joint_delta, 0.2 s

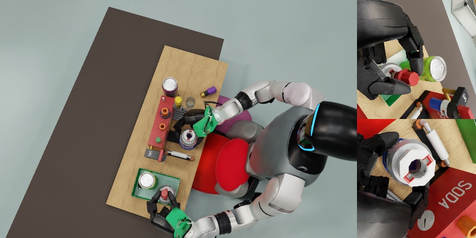R joints -30 -18 53 4 19 43 -26, 297 43 72, -9 71 -70, 99 12 0, 63, tips -1 47 136, -4 122 128, -42 41 60. L joints -6 23 35 8 10 19 -42, 303 255 155, 30 -88 -37, -95 -32 -1, 19, tips 5 -72 128, 1 -101 124, -42 -41 59. Camera 259 236 1110, 9 -24 -97, -93 -36 0

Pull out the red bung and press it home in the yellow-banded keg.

R500500500500500500500456t500500500i500500500m500500500 L499499503505496492499481i500500500
